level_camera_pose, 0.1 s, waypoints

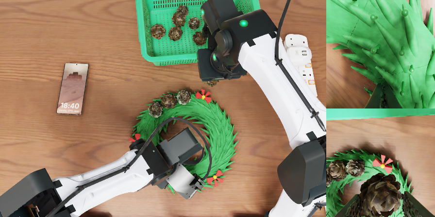R 128 730 333, -8 99 13, 99 6 12, 38. L 34 855 133, 22 97 14, -64 25 -73, 0. Camera 899, 1 95 32, 100 -1 0
R532682333492599513599506512038 L508714283522597514436525427000

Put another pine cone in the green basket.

R527683345484597519599517496000 L504719281515598510435517426000
